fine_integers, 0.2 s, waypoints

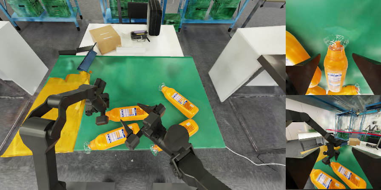R 280 -5 331, 65 76 -3, 76 -65 0, 86. L 408 155 62, 3 -18 -98, 99 13 1, 86. Camera 68 -34 762, 57 -2 -82, 1 -100 3
28026,-475,33051,-17328,-8047,-16883,8600,40822,15524,6239,19742,22516,-1710,8581

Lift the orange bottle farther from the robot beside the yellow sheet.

28015,-472,33033,-17329,-8061,-16879,8600,40851,15346,4839,19734,22512,-1697,8600
